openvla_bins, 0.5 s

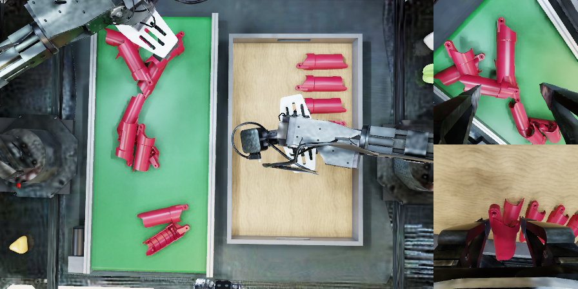R 187 -23 779, 24 -2 97, -16 -99 2, 40. L -129 -213 701, 11 -6 99, 76 65 -5, 64. Camera 885, -3 -3 -100

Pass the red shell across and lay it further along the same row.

147 150 156 128 139 159 0 128 128 128 128 128 128 251
